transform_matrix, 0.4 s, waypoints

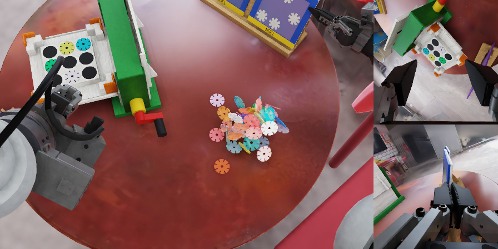R 413 -656 127, 98 17 -1, 16 -89 -43, 5. L 436 -60 346, 43 -38 -82, -21 84 -50, 59. Camera 93 -8 971, 31 -26 -91, -65 -76 0
right matrix: 0.081 0.155 0.985 0.413 -0.421 -0.890 0.175 -0.656 0.903 -0.429 -0.007 0.127; gripper: 0.005
left matrix: -0.880 -0.211 0.426 0.436 -0.384 0.842 -0.378 -0.060 -0.279 -0.496 -0.822 0.346; gripper: 0.059

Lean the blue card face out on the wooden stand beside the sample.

right matrix: 0.077 0.153 0.985 0.415 -0.422 -0.890 0.171 -0.658 0.904 -0.429 -0.004 0.126; gripper: 0.000
left matrix: -0.880 -0.211 0.426 0.436 -0.385 0.843 -0.377 -0.060 -0.279 -0.495 -0.823 0.346; gripper: 0.060
